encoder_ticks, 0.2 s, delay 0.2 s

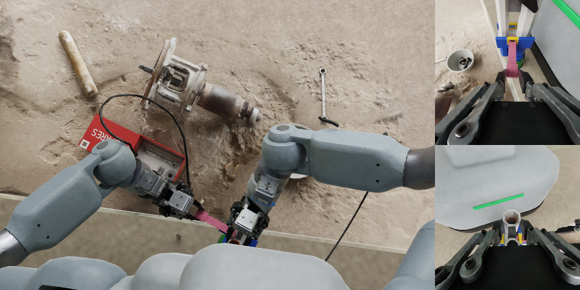R joints 5 62 -84 98 18 15 -62, 120 7 337, -70 25 -67, 32 95 1, 34. L joints 69 -37 3 -105 5 -3 64, 186 102 280, -23 -65 -73, -94 33 0, 24. Camera 100 44 1551, 21 3 -98, 14 -99 0
2106,2750,1095,3165,2251,2219,1337,34,2829,1624,2085,850,2103,2012,2782,24

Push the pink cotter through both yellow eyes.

2106,2750,1095,3165,2251,2219,1337,0,2827,1611,2095,835,2120,2032,2778,0
